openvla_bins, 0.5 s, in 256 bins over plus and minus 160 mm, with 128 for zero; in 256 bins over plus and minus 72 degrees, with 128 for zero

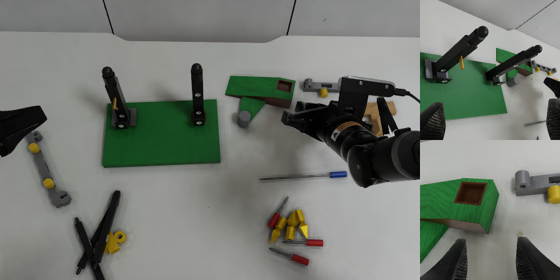R 190 -59 743, -19 -40 90, 96 10 25, 33. L -251 -24 524, 55 -42 72, 73 -18 -66, 68. Camera 700, 0 -47 -89

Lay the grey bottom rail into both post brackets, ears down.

153 119 153 136 147 124 85 128 128 128 128 128 128 175
